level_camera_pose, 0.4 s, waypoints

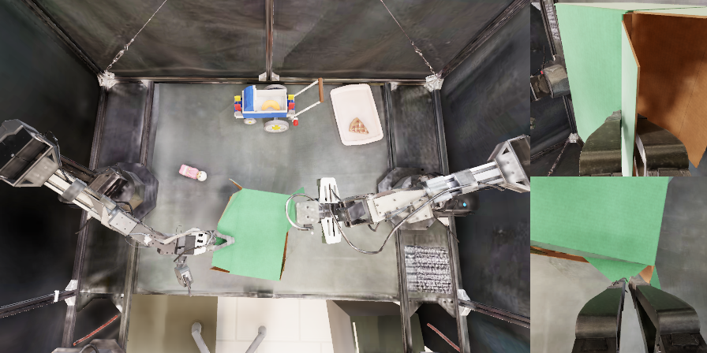R 99 773 76, -52 85 5, -6 -10 99, 0. L -100 841 -2, 80 59 -6, -59 81 6, 2. Camera 987, -1 98 21, 100 1 0
R525693269448585505494490599000 L475710250580559494441581506002

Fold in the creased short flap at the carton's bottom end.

R522700278464593499468488594000 L475710250581559495441581506000
